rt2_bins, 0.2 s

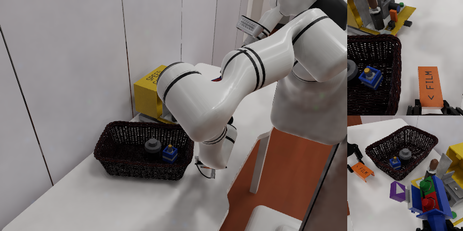R 292 -153 186, 34 55 -77, 90 -44 9, 28. L 196 157 72, 26 -55 -80, -92 -40 -3, 39. Camera -50 783 731, 42 -70 -58, -86 -51 0

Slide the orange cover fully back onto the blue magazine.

0 128 128 128 128 128 128 255 143 116 151 129 113 103 255
